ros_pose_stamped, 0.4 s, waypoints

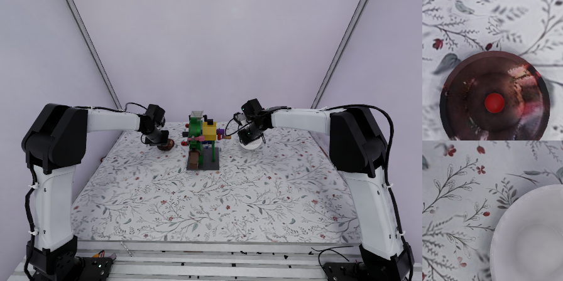R 502 -138 85, 49 17 -86, 49 -87 10, 38. L 506 267 63, 50 1 -87, 1 -100 0, 35. Camera -74 2 598, 74 3 -67, 2 -100 -2
right_pose: {position: {x: 0.5020, y: -0.1379, z: 0.0847}, orientation: {x: -0.929, y: -0.256, z: -0.268, w: 0.020}}
right_gripper: {position: 0.0376}
left_pose: {position: {x: 0.5056, y: 0.2670, z: 0.0630}, orientation: {x: -0.966, y: -0.006, z: -0.258, w: 0.003}}
left_gripper: {position: 0.0354}

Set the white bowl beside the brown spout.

right_pose: {position: {x: 0.5191, y: -0.1317, z: 0.0580}, orientation: {x: -0.930, y: -0.244, z: -0.273, w: 0.015}}
right_gripper: {position: 0.0381}
left_pose: {position: {x: 0.5056, y: 0.2670, z: 0.0630}, orientation: {x: -0.966, y: -0.006, z: -0.258, w: 0.004}}
left_gripper: {position: 0.0358}
